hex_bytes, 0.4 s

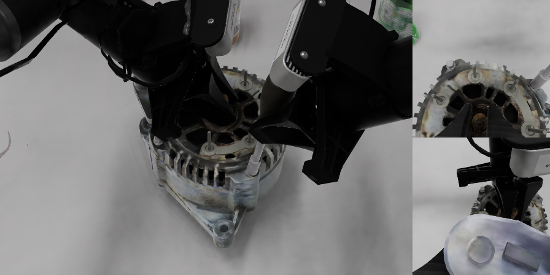R 52 472 321, -67 71 22, 30 -2 96, 25. L 13 554 390, 61 79 -6, -12 1 -99, 14. Camera 703, -1 84 54, 100 1 0

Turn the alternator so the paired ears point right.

8647F8848587704B19FFF800800800800800800FFF
